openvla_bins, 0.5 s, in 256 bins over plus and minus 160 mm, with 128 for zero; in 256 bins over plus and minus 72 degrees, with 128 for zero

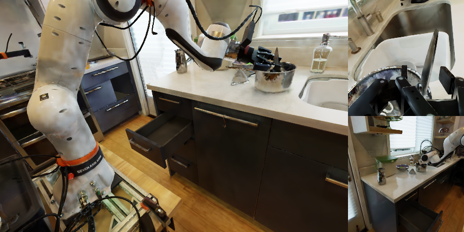R 435 -220 714, 93 33 -17, -37 76 -53, 46. Camera 377, -14 -85 -51

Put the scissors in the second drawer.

129 128 128 128 128 128 19
